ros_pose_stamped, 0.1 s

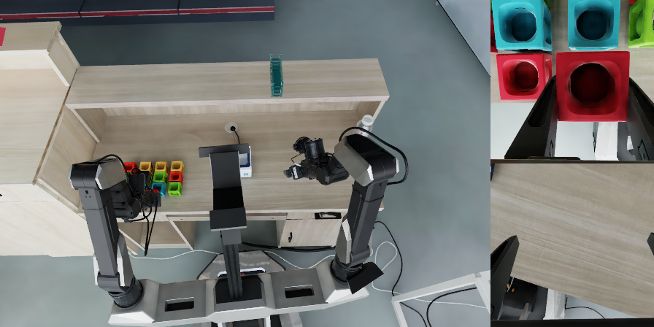R 326 -256 140, 54 18 -82, 22 -97 -6, 106. L 302 297 68, 51 -5 -86, -9 -100 0, 44. Camera -190 -30 1108, 50 -3 -87, -10 -99 -2
right_pose: {position: {x: 0.3258, y: -0.2559, z: 0.1399}, orientation: {x: -0.949, y: -0.097, z: -0.293, w: 0.063}}
right_gripper: {position: 0.1060}
left_pose: {position: {x: 0.3021, y: 0.2971, z: 0.0684}, orientation: {x: 0.963, y: -0.044, z: 0.267, w: 0.012}}
left_gripper: {position: 0.0439}

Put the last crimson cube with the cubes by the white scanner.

left_pose: {position: {x: 0.2993, y: 0.2940, z: 0.0488}, orientation: {x: 0.965, y: -0.045, z: 0.259, w: 0.012}}
left_gripper: {position: 0.0302}
